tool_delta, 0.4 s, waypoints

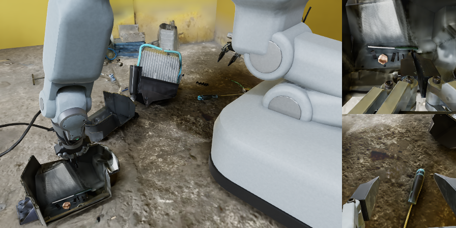R 270 475 1293, -57 68 -45, -62 0 78, 70. L -290 532 598, -22 91 36, 85 0 53, 4. Camera 690, 0 52 85, 100 0 0

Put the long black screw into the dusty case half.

R500500500500500500499 L455486599502503498496
